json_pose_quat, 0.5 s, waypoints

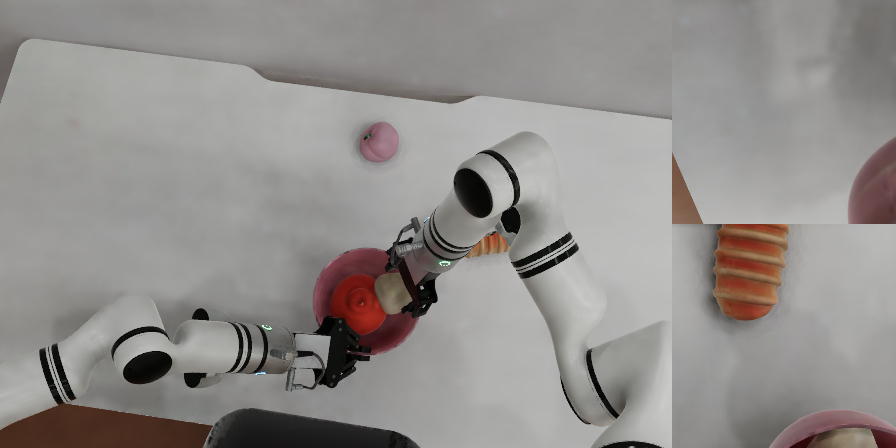R 336 -67 148, -11 18 -98, -88 -47 1, 55. L 244 -23 114, 16 -71 -68, 97 0 23, 4. Camera 105 -11 1062, 31 5 -95, 15 -99 0
{"right": {"position": [0.336, -0.067, 0.148], "rotation": [0.050, -0.852, 0.513, 0.092], "gripper": 0.055}, "left": {"position": [0.244, -0.023, 0.114], "rotation": [0.346, 0.678, 0.618, -0.194], "gripper": 0.004}}

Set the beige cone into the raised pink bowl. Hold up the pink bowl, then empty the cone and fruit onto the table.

{"right": {"position": [0.343, -0.075, 0.191], "rotation": [0.052, -0.853, 0.512, 0.090], "gripper": 0.056}, "left": {"position": [0.243, -0.023, 0.114], "rotation": [0.344, 0.679, 0.618, -0.193], "gripper": 0.000}}
